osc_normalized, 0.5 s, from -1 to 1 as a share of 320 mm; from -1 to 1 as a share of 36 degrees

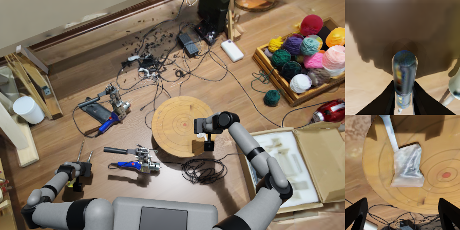R 512 -170 261, 28 1 -96, -5 100 -1, 73. L 349 428 19, 34 0 -94, 4 100 1, 17. Camera 61 -25 1324, 43 1 -90, 6 -100 1

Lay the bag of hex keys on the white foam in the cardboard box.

[0.058, 0.014, -0.165, 0.002, -0.003, 0.002, -0.61, -0.003, 0.002, -0.001, 0.001, 0.020, 0.002, 0.11]
